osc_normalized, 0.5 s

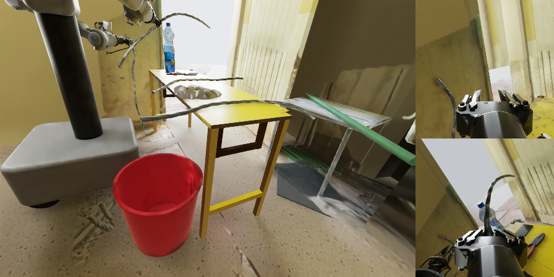R 419 111 282, 46 88 -13, 74 -46 -49, 13. L 317 445 187, 72 69 0, 69 -71 -14, 41. Camera 176 -1029 199, 42 78 -47, 90 -43 7

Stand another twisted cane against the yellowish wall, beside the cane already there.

[-0.157, 0.350, 0.111, -0.048, 0.162, 0.260, 1.00, 0.113, -0.216, 0.189, 0.211, -0.059, -0.097, 0.05]
